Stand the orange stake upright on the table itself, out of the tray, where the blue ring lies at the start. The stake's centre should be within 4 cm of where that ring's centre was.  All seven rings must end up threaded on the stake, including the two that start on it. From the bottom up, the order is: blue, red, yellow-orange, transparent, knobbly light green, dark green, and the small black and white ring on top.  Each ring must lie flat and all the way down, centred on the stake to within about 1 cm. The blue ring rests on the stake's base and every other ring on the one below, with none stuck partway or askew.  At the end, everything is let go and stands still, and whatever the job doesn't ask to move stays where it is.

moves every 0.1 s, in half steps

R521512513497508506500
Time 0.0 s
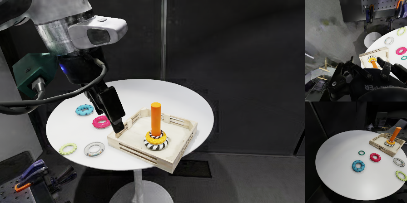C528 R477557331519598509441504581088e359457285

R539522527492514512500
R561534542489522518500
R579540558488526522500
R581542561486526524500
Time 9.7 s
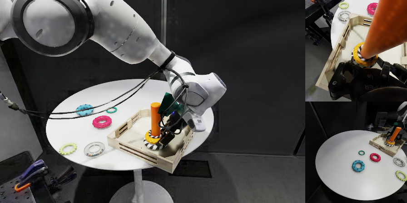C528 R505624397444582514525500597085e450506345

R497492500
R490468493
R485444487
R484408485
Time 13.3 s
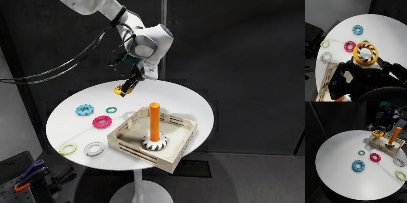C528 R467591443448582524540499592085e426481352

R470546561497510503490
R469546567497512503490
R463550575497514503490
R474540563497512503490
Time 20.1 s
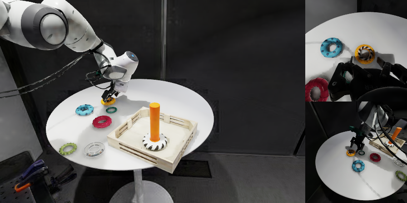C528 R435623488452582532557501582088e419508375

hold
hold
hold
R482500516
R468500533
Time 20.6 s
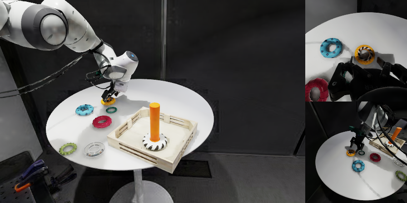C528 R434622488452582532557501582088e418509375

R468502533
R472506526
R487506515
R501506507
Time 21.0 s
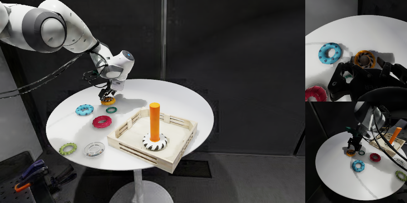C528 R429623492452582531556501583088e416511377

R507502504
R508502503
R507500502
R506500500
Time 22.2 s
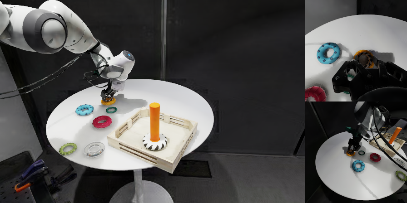C528 R430623492453582532557500582060e416510377

R475462450
R462460424
R454460406
R447460393
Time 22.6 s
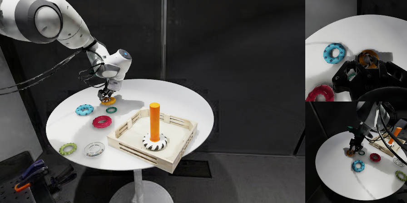C528 R427621486454583532558501581060e416503374

R445462385
R445462382
R445464379
R446464378
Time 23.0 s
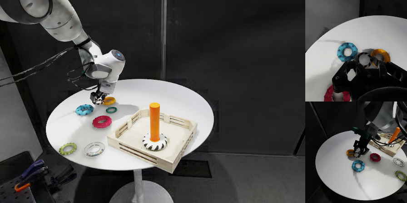C528 R421619474453582532558502582060e414491369

R449464381
R449468381
R450470382
R450472385
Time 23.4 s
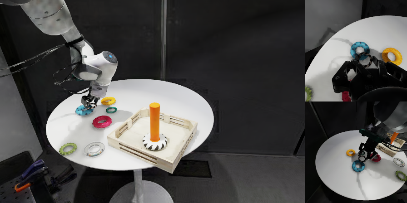C528 R414617460453582531558502582060e412482363

R452482386
R453492388
R454500389
R457508392
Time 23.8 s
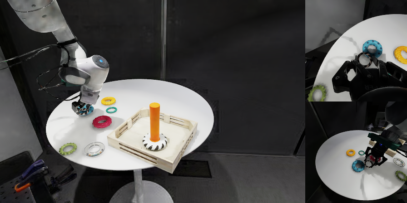C528 R407619446452582531557502582060e410476358

R458514394
R462514401
R470524418
R478530436
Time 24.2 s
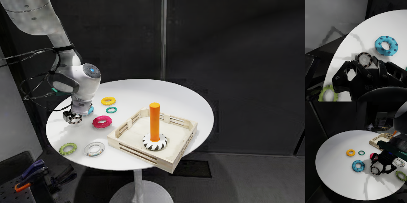C528 R402624434452582531557502582060e410474356

R489526459
R495522477
R499516487
R500510494
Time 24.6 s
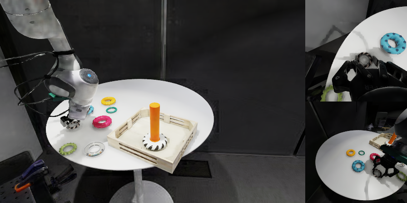C528 R401627430452582531557502582060e411475356

R500504497
hold
R501500499
hold
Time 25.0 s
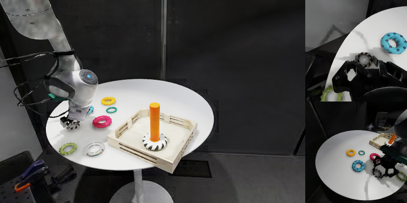C528 R400627430453582531557502582060e411475356

R503500497504500499528
R502502496501500499528
R500502497500500500528
R499502496500500500519
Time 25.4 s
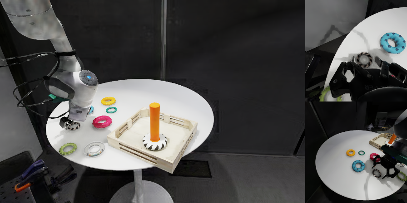C528 R401628430453582533557500582083e412475356

R509482492500500500510
R522464488
R536460513
R547456538
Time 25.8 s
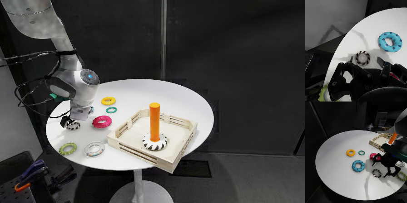C528 R404626431454582534557499582088e412474355

R542462545
R540472564
R537484575
R534494578496500504500
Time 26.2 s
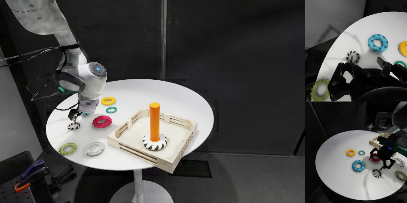C528 R411621440454582535557497582088e413475355

R531504578493500504500
R527512570493500504500
R523514563493500504500
R521512555493498504500
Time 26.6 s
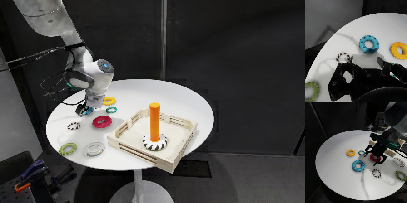C528 R415621449454581536557497582088e414479359

R517510544491498503500
R514508536491498503500
R512506530491500503500
R508506526493500501500
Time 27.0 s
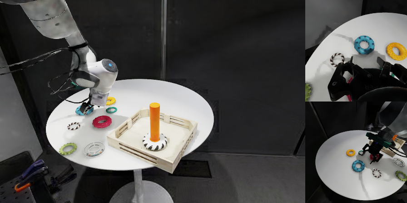C528 R417622454454581535557497582088e415482361

R508504523493500501500
R506504521491498503500
R508504520491498503500
R506504519491498503500
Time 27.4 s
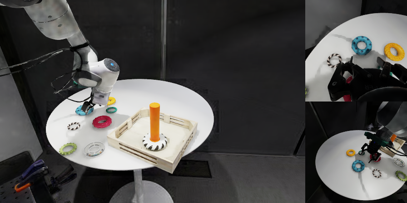C528 R418622457453581536558497582088e416483362

R505504512493498501500
R501504507492498500500
R500504503490498501500
R499504501490498501500
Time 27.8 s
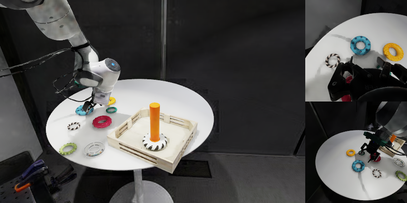C528 R419622458453581535557497582088e416484363

R499502501490498501500
R500502503493500501500
hold
hold
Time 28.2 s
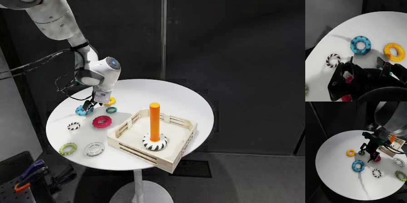C528 R419622458453582532557500582088e415485364

hold
hold
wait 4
R483508499
R470516500
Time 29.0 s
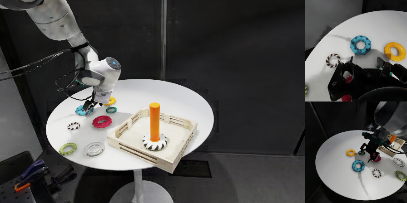C528 R418623458453582532557501582088e414485364

R462522500
R466520502
R473522503
R481520506
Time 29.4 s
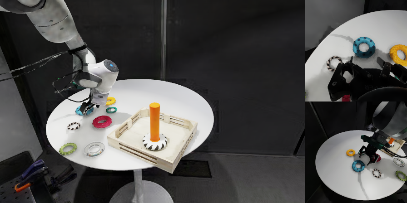C528 R414626458451582530555502583088e414486366

R486520508503504497500
R488520508503504497500
R490520512506504497500
R492514512506504497500
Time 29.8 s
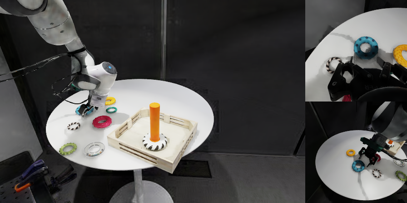C528 R412628458451582530556503583088e414488367

R492512515506504497500
R491512517506504497500
R494510517506504497500
R495508515506504497500
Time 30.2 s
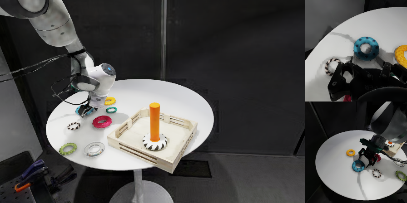C528 R411630458451582530556503583088e414489367

R498506513506504497500
R500504511506504497500
R498502510506502497500
R498502510506502497500
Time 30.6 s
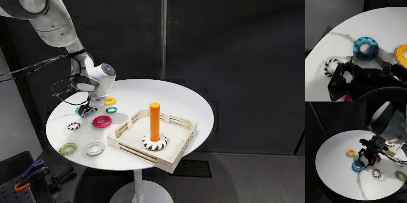C528 R411630459452582531557503582088e414489368

R498502507
R498502504
hold
hold
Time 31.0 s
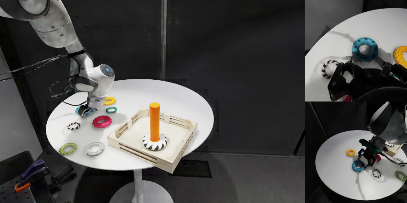C528 R411630460453582532557501582088e414489368

hold
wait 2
R496500501
R493500504
R488500505
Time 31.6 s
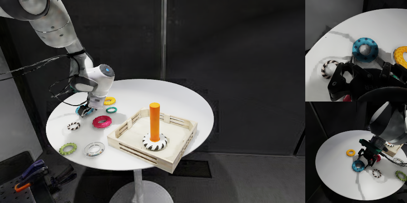C528 R410630460453582532557500582088e414490368

R487502509
R487504509
R487504509
R488504511
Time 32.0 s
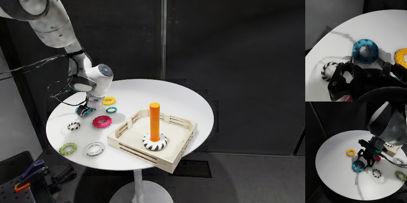C528 R408630461452582532556500583088e413490368

R490502510
R493500510499502499492
R494498508497502500492
R496496507497502500487
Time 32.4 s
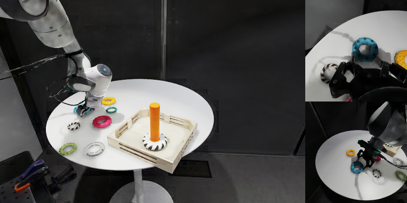C528 R407630462453582533556499583079e413490369

R497494506497504500493
R498494504497504500488
R499496501497504500494
R499496501497504500488
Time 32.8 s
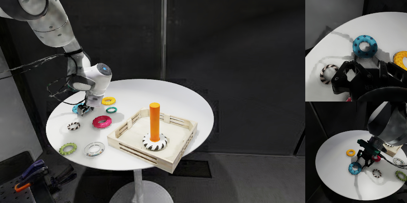C528 R407630463453582533556499583065e413490369

R499498499496504501492
R499498499496502501494
R499500496
R499500496
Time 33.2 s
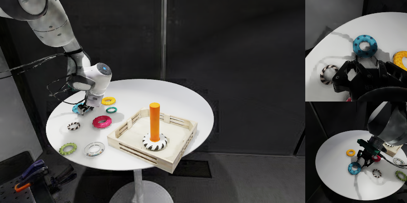C528 R407629463453582533557499582058e413489368

R499500496
R499500496
R502500496
R502498496
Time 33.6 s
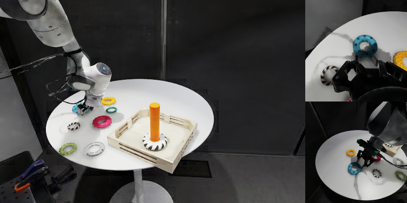C528 R407629463453582533557500582058e412489369

R502500496
R502500496
R502498496
R502500496
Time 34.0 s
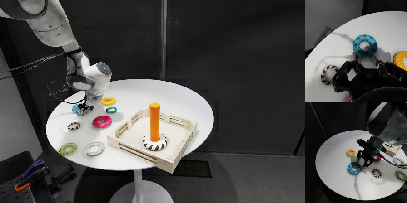C528 R407629463453582532557500582058e412489369

hold
hold
hold
hold
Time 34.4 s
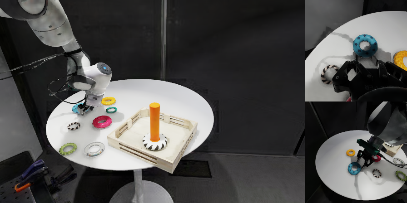C528 R407629463453582532557501582058e412489369

R493502504500500500530
R487504509500500500530
R481506515500500500526
R475508520501500499517
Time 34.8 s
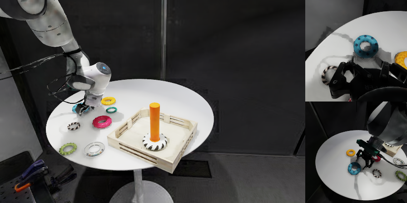C528 R406629463452582531557501582084e412489369

R478508523501502499507
R482508525
R488508528
R491508528
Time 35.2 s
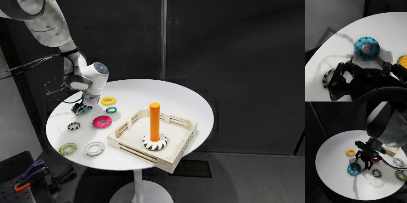C528 R402630463452582530556502583088e410490370

R492508529
R492508529
R493506528
R493506528
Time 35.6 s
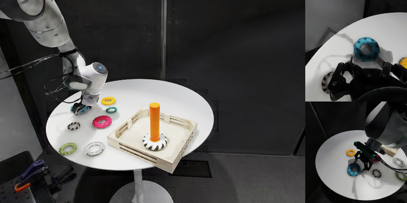C528 R401630464452582530556502583088e409490370

R495504527504502499492
R496502525504502499492
R499500523504502499488
R499498523504502499493
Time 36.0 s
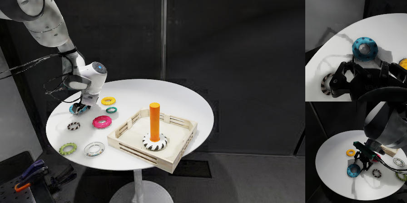C528 R400630465452582530556502583075e409490371

R501498521504502499489
R499496520504502499493
R499496520504502499488
R498498518503502497492
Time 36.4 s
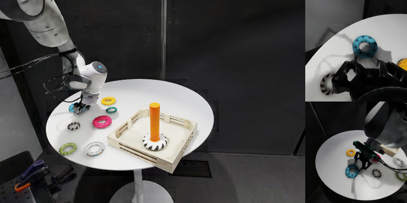C528 R401629466452582531556502583061e409490371

R497498517501502499495
R497500514
R497500514
R498500513
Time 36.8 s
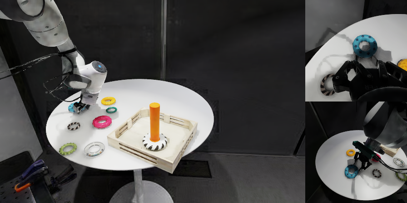C528 R400629466452582531556502583058e409490371

R499500514
R501500513
R501502510
R500502506
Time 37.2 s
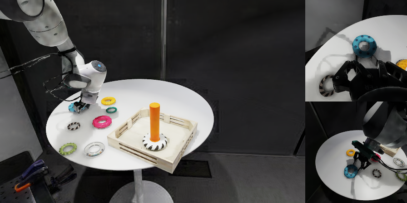C528 R400629467453582531557501582058e409491371

R500504503
hold
hold
hold
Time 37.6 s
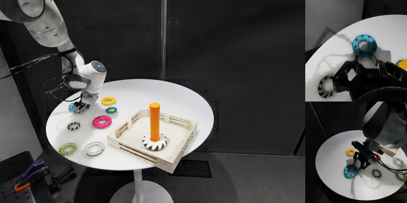C528 R400629468453582532557501582058e409491371

hold
hold
R494500503501500501529
R487504507501500501529
R481506509501500501526
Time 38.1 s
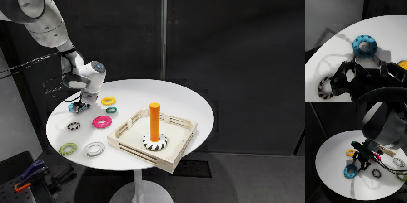C528 R399630468453582532557501582077e409491371

R478506512501502501516
R481506512500502500507
R483504514
R484502512
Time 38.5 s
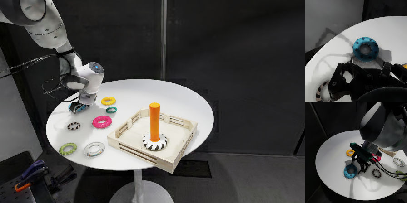C528 R396630470453582532557501582088e408493372

R484502512
R485502511
R487502512
R490502510
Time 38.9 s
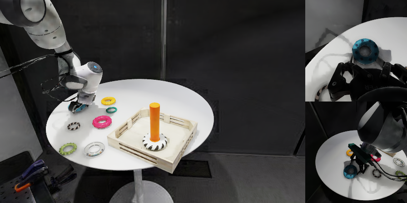C528 R394631471453582532557501582088e407493373

R490500510
R493498507501500499492
R494496505501500499492
R494496503500500500487
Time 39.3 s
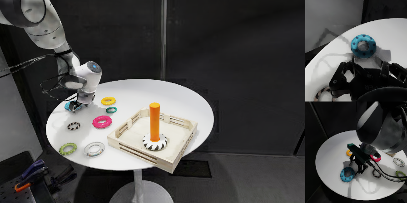C528 R394630472453582533557500582079e407493373

R494494500500500500493
R497494500500500500489
R494494497500500500494
R494494497500500500486
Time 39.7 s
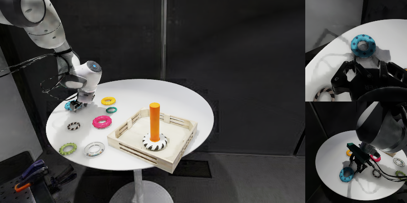C528 R394630473453582533557500582067e407493373

R495496494497500500491
R496496493497500500492
R496498490
R497498491
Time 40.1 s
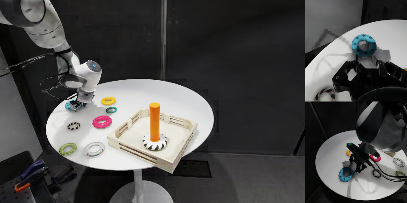C528 R393629473453582533558500582058e407493373

R497498491
R497498491
R499498490
R499498490
R499498490
